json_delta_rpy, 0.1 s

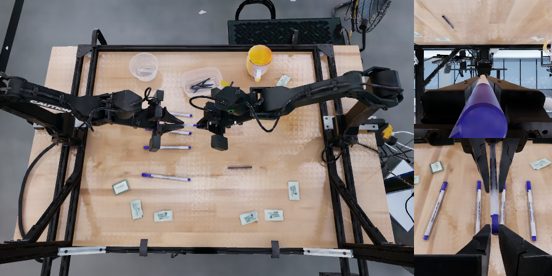R -2 10 154, 0 77 -64, 100 0 0, 7. L -2 73 153, -1 -91 -41, 100 -1 0, 8. Camera -309 -17 972, 31 1 -95, 1 -100 -1

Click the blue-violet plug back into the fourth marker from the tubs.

{"right": {"position": {"x": -0.1, "y": 2.6, "z": -0.4}, "grip": 0.00}, "left": {"position": {"x": 0.7, "y": -0.1, "z": -0.1}, "grip": 0.00}}
